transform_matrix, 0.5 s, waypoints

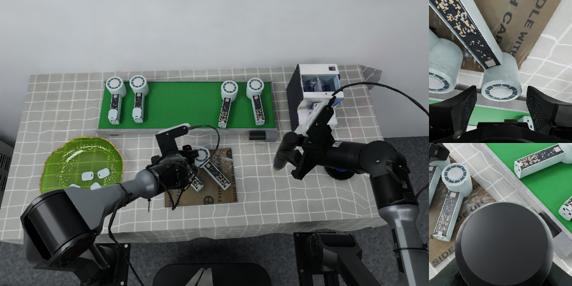R 227 -189 235, 43 54 -72, 78 -63 -1, 37. L 277 106 68, 49 13 -86, -29 96 -1, 67. Camera -9 7 857, 38 -3 -92, -5 -100 1
right matrix: 0.462 0.778 0.425 0.227 0.558 -0.628 0.543 -0.189 0.690 -0.014 -0.724 0.235; gripper: 0.037
left matrix: -0.825 -0.287 0.487 0.277 -0.254 0.958 0.134 0.106 -0.505 -0.013 -0.863 0.068; gripper: 0.067

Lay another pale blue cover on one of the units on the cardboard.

right matrix: 0.453 0.767 0.454 0.230 0.540 -0.641 0.545 -0.189 0.709 -0.002 -0.705 0.242; gripper: 0.000
left matrix: -0.679 -0.683 0.268 0.271 -0.639 0.730 0.243 0.173 -0.362 -0.006 -0.932 0.101; gripper: 0.068
